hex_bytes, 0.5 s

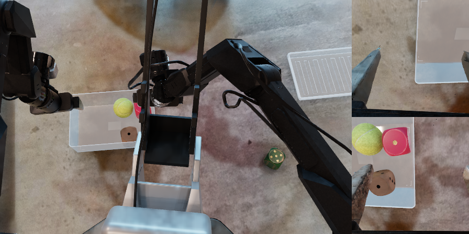R -54 1007 505, -12 92 37, 99 11 6, 100. L -321 1007 475, 8 97 23, 99 -10 8, 100. Camera 1153, 0 91 41, 100 0 0

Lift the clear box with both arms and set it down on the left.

82D80C8017F583E83C00182D8157FD8027FA7FE010
